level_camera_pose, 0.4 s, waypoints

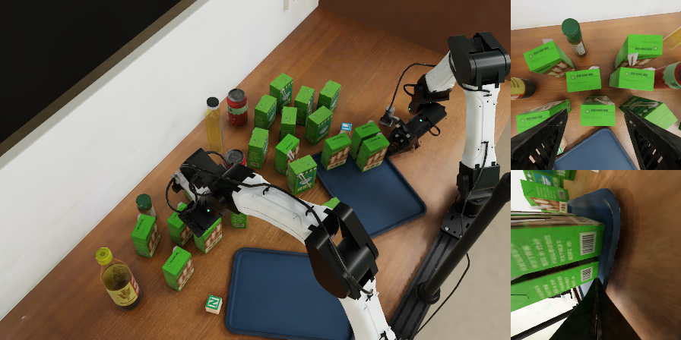R 371 1080 821, -75 48 -47, 40 88 26, 0. L -124 957 556, -35 89 28, 64 1 77, 82. Camera 1101, 0 82 58, 100 0 0
R593770455425548453540588526000 L469739389465589528564501577082

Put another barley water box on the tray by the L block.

R595773454431553451544585530000 L471756389466590527563501577081
